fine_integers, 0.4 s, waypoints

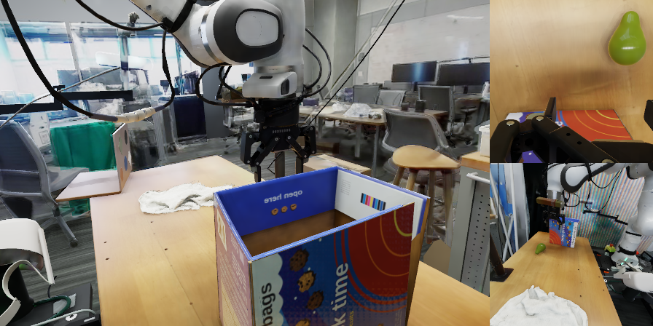R 599 72 186, 1 2 -100, 100 -10 0, 88. Camera 329 -391 393, 37 88 -30, 91 -41 -5
59862,7205,18618,-23197,-20991,-295,8820

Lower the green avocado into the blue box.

66354,10903,12651,-23547,-20766,60,8776
